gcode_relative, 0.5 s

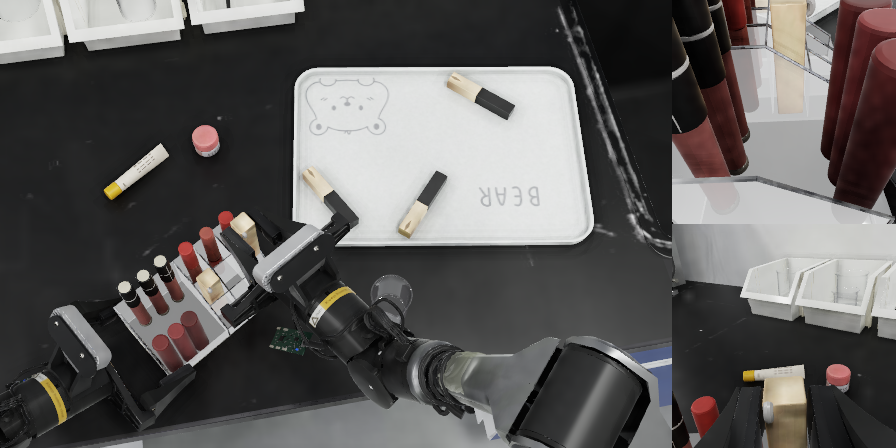R 380 40 139, 83 55 -13, 55 -84 -1, 19. L 312 167 27, 47 -78 -41, -85 -52 1, 93. Camera 0 8 968, 41 -7 -91, -17 -99 0

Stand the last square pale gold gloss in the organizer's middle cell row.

T1 G91 G1 X2.6 Y3.0 Z-14.0 A-0.9 B0.9 C0.0 S6.2
T2 G91 G1 X0.0 Y0.0 Z0.0 A0.0 B0.0 C0.0 S85.8
